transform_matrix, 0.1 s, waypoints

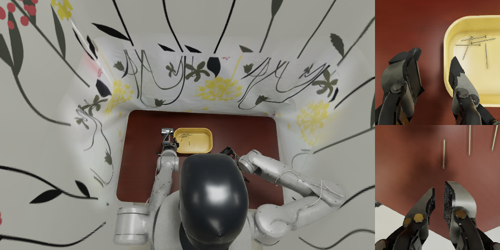R 273 -232 121, 7 8 -99, 66 -75 -1, 10. L 435 142 135, 74 2 -68, 0 -100 -3, 31. Camera 63 53 1332, 36 -1 -93, 0 -100 1
right matrix: 0.747 0.660 0.074 0.273 0.656 -0.751 0.076 -0.232 0.106 -0.009 -0.994 0.121; gripper: 0.010
left matrix: 0.677 -0.001 0.736 0.435 -0.026 -0.999 0.023 0.142 0.735 -0.035 -0.677 0.135; gripper: 0.031

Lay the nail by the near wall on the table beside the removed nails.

done
